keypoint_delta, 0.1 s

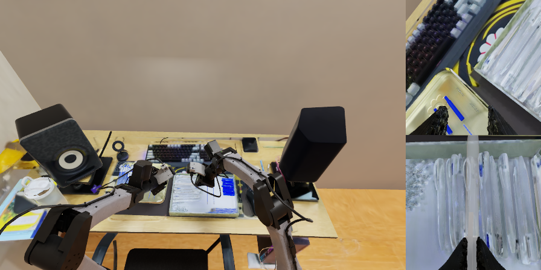R -3 806 481, -56 83 -5, 2 7 100, 9. L -155 774 496, 36 63 69, 59 42 -69, 34. Camera 886, 2 71 70, 100 -3 0

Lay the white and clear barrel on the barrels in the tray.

R507524505502504510500500497 L497499524475513506440530487
